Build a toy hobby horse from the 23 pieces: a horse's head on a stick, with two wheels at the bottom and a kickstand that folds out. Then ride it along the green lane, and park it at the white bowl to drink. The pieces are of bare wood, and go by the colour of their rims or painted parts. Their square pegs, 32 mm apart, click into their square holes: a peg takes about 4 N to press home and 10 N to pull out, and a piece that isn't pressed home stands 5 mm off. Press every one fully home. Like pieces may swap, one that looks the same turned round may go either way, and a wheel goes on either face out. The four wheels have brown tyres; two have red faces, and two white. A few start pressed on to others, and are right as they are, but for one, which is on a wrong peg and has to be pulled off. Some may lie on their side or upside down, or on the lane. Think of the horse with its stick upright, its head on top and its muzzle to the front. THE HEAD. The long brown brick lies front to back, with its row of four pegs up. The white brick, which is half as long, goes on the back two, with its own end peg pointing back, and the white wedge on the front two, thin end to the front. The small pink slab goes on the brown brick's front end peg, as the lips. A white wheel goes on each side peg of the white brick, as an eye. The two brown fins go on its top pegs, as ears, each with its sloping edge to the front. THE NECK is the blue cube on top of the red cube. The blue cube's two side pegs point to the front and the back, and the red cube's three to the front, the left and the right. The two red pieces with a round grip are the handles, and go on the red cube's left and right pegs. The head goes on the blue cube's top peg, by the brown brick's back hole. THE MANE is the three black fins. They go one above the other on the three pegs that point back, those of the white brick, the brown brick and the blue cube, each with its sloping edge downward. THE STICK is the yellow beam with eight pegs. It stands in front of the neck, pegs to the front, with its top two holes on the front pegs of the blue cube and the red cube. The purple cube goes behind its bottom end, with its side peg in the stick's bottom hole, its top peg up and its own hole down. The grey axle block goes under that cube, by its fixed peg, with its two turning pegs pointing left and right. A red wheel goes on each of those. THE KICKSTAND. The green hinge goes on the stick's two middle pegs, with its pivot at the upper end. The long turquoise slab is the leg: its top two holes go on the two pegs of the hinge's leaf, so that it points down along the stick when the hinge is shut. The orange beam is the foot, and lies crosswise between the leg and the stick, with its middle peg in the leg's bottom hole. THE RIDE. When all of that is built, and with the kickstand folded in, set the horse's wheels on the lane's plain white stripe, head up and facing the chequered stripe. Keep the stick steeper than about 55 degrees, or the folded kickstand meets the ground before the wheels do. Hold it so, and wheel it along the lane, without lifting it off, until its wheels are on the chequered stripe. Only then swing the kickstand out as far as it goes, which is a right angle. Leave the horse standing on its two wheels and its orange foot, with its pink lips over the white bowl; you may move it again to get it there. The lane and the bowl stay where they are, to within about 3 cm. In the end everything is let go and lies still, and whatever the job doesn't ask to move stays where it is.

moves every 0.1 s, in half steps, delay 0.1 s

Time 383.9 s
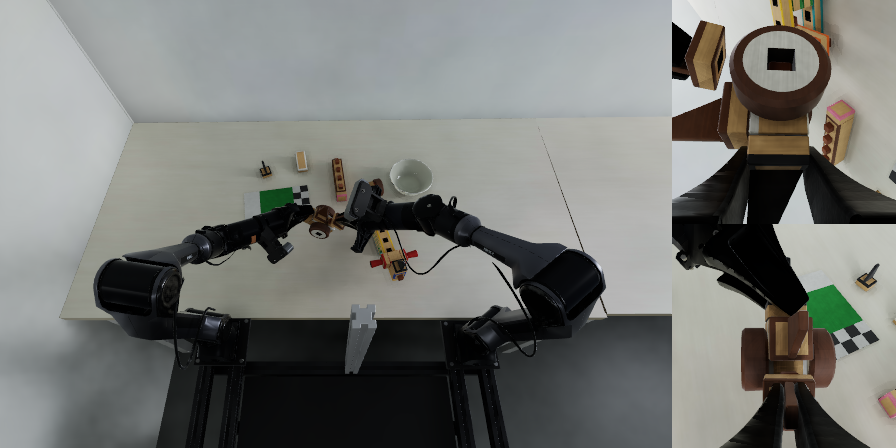C560 R502685357426560530532492594005 L483689365576539552450586509031

R494500499
R494500499
R494500499
R494500499
R494498499
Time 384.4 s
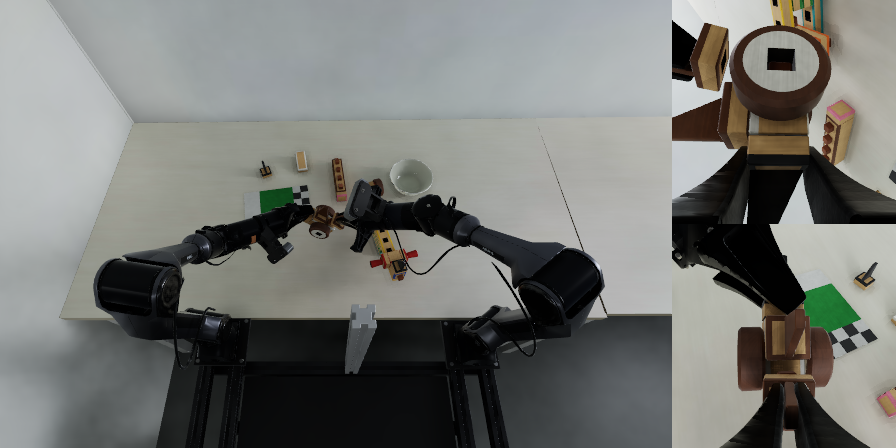C560 R502685357426561530532492594005 L483689365576539552450586509031

R496496498
R496496498
R497496500
R497496500
R497496500
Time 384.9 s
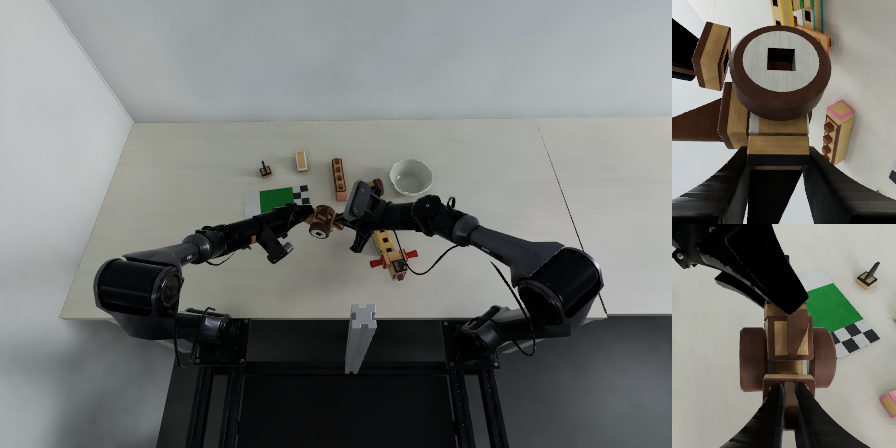C560 R501686357426561529532493595005 L483689365576539552450586509031

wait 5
R497504502
R494510502501498504496
R491512501 L500498500
R492514499 L500496500
